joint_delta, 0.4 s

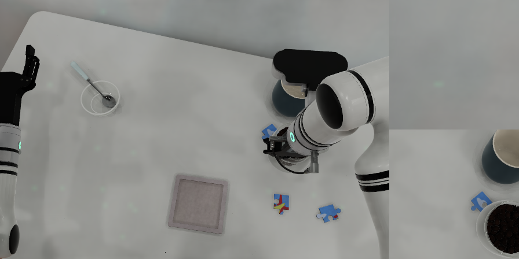R joints 53 118 -87 -75 21 101 23, 399 -120 133, 17 5 -98, 15 -99 -3, 3. L joints -26 -119 31 -2 31 78 -10, 474 393 193, 97 21 16, 20 -98 6, 62. Camera 119 -14 803, 41 8 -91, 19 -98 0

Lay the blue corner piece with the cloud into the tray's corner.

R491553473510426408831499
